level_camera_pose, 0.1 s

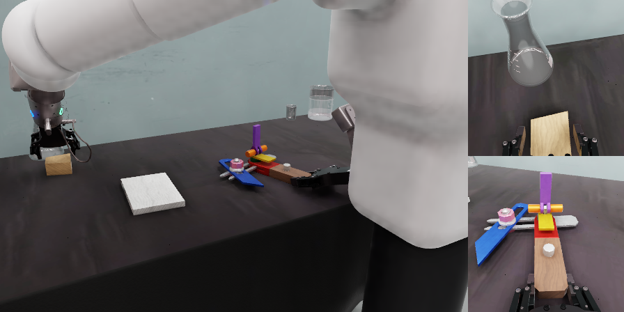R 153 353 839, -66 34 67, 71 0 71, 42. L -420 322 920, -24 76 60, 93 0 37, 67. Camera 366, 0 34 94, 100 0 0
R538588460434534567571500571042 L395580480476576560593500537067

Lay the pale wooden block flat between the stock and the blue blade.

R538588460434534567571500570000 L395582480476576560593500537068
